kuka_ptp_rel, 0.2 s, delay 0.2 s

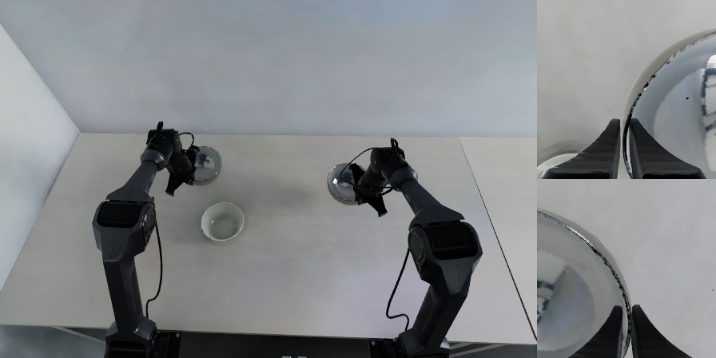R joints 9 112 -84 3 63 71, 396 -244 115, 7 5 -100, -91 -41 -9, 6. L joints -3 122 -101 -5 65 -69, 461 271 111, 12 -6 -99, 92 -36 13, 6. Camera -88 4 936, 56 2 -83, 2 -100 -1

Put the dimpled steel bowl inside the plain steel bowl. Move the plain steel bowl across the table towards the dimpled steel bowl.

R: PTP_REL {A1 0.14, A2 0.12, A3 -0.12, A4 -0.01, A5 -0.01, A6 0.14}
R: GRIP(0.0)
L: PTP_REL {A1 -2.56, A2 -0.86, A3 1.31, A4 0.07, A5 0.00, A6 -0.06}
L: GRIP(0.0)
